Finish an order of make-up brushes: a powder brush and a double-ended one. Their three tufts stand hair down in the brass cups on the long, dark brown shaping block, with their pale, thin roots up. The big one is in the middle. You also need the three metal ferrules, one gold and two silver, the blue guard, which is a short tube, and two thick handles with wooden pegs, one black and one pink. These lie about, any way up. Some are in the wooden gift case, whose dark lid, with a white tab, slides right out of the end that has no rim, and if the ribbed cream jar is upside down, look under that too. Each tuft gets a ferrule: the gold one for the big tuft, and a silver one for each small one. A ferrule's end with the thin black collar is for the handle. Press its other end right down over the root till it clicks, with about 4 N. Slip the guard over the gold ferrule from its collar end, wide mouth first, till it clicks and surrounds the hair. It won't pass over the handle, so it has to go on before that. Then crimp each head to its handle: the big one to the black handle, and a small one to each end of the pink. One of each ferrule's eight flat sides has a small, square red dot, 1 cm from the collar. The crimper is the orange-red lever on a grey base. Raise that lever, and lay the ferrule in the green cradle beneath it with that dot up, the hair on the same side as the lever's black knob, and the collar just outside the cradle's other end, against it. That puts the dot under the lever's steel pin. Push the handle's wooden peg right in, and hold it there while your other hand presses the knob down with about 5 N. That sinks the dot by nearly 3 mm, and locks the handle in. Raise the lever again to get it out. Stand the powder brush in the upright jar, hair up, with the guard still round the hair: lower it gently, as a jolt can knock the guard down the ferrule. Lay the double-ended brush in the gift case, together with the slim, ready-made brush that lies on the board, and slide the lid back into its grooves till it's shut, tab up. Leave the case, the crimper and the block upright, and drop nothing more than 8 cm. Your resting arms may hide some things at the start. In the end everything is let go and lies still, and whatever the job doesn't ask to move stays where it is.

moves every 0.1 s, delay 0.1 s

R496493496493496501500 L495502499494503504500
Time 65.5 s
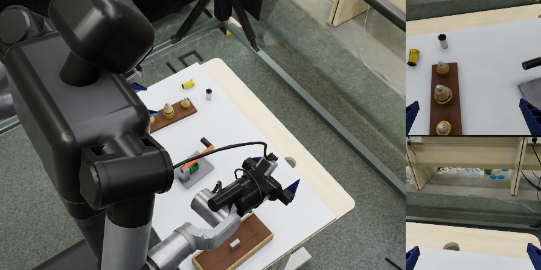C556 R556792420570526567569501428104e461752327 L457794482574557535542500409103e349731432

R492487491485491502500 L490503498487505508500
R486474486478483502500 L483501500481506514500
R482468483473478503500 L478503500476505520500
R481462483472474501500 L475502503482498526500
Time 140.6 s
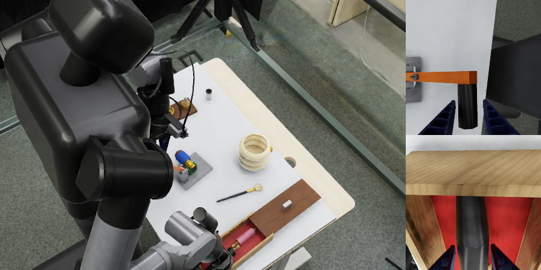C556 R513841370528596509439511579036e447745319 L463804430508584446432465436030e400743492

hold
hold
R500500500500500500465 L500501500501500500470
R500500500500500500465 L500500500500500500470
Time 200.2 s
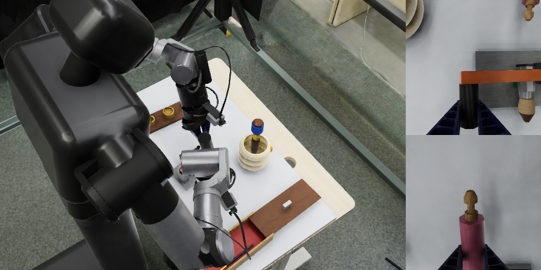C556 R504833426519596518425526439021e495750344 L498825462523589461427490433018e425732498

R486505516499494498490e488508515
R492502507
R495501504
R498500501
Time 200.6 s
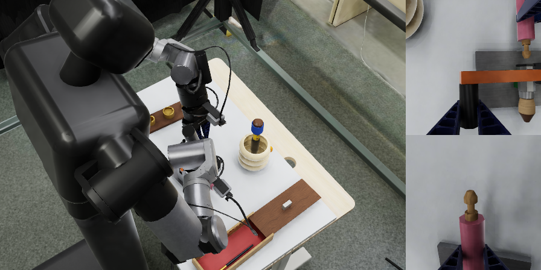C556 R500834431520596519429527435021e493753350 L498825462523589461427490433018e425732498

hold
hold
hold
R499501501
R497501504500501499490
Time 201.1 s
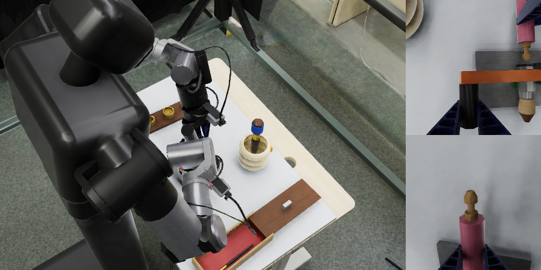C556 R499834431520596519429527435021e492753351 L498825462523589461427490433018e425732498

R496501505
R495501505
R495501504
R495500504
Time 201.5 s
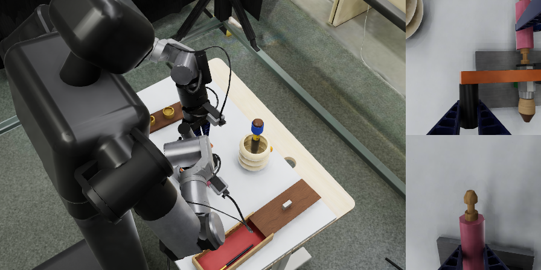C556 R498835433521596519429528436021e491753353 L498825462523589461427490433018e425732498

R495500504
R495501505
R495501504
R496501504
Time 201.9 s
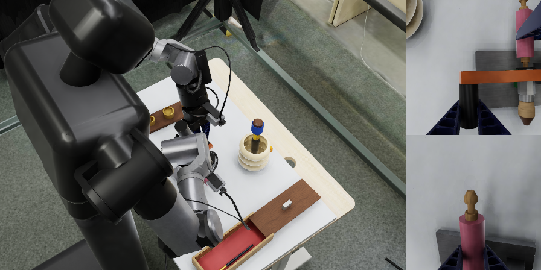C556 R496835435521596519429528436021e490754355 L498825462523589461427490433018e425732498

R495501504
R495501504
R496501503
R495501503e505498506
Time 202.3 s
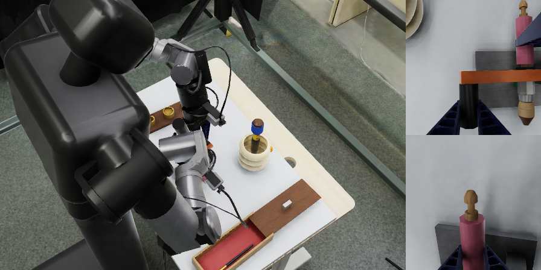C556 R495835437521596518429528435022e490754357 L498825462523589461427490433018e425732498

R500500500
R500500500500500500490
hold
hold
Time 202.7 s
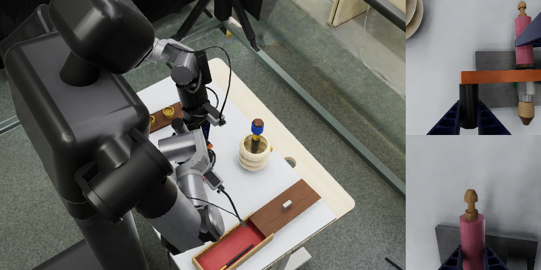C556 R495835437522596518429528436021e491754357 L498825462523589461427490433018e425732498

hold
hold
R500499500499500499490
R499499500497500498490
R498499502
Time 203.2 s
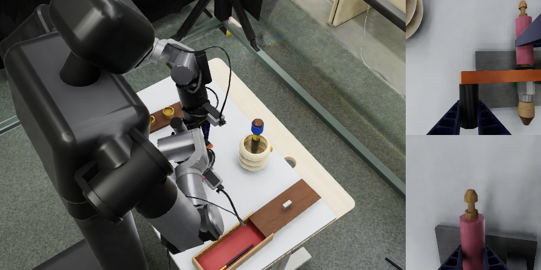C556 R495835437523596516429528435021e491754358 L498825462523589461427490433018e425732498

R498499503
R499500502
R498500502
R498500502e505498502
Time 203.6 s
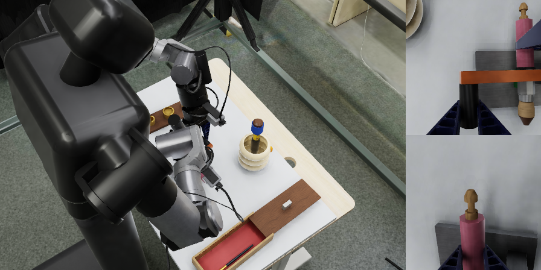C556 R494834437523596515429527435021e490754360 L498825462523589461427490433018e425732498

R498500501e506498502
R498500502
R498500501
R498500501
